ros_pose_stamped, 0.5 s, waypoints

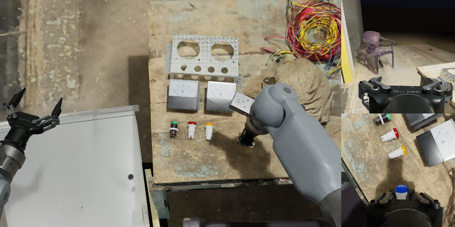R 514 -329 56, 4 10 -99, 92 -38 0, 26. L 539 210 210, 95 -17 -26, -18 -98 1, 102. Camera 142 -161 1227, 34 3 -94, 10 -100 0
right_pose: {position: {x: 0.5136, y: -0.3295, z: 0.0558}, orientation: {x: -0.830, y: -0.555, z: -0.046, w: 0.030}}
right_gripper: {position: 0.0261}
left_pose: {position: {x: 0.5393, y: 0.2097, z: 0.2100}, orientation: {x: 0.791, y: -0.067, z: 0.605, w: 0.059}}
left_gripper: {position: 0.1018}

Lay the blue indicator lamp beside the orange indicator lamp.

right_pose: {position: {x: 0.5313, y: -0.3111, z: 0.0497}, orientation: {x: -0.940, y: -0.337, z: -0.053, w: 0.021}}
right_gripper: {position: 0.0000}
